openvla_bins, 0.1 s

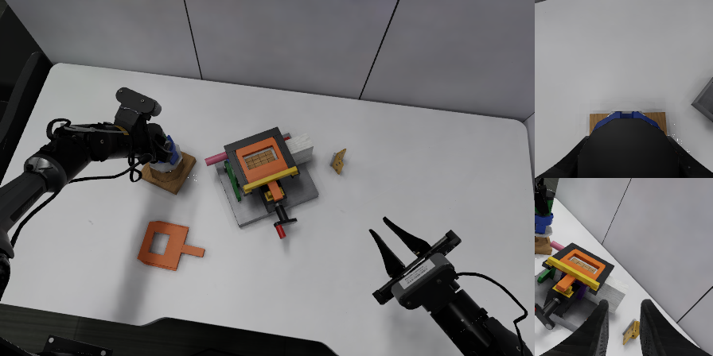R 176 81 621, -53 -69 50, 73 -67 -15, 19. L -228 -76 833, 24 -10 97, 89 42 -18, 44. Camera 870, 0 -38 -92

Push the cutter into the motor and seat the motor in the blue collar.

128 128 128 128 128 128 47 132 125 122 129 129 132 0
